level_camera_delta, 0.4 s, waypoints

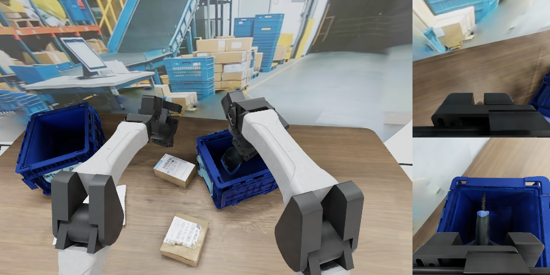R 126 499 415, 42 81 40, 47 18 -86, 28. L -138 557 511, 27 74 62, 92 0 -40, 0. Camera 607, 0 71 70, 100 1 0

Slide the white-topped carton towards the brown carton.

R489553503493504503472 L488520459482490505499
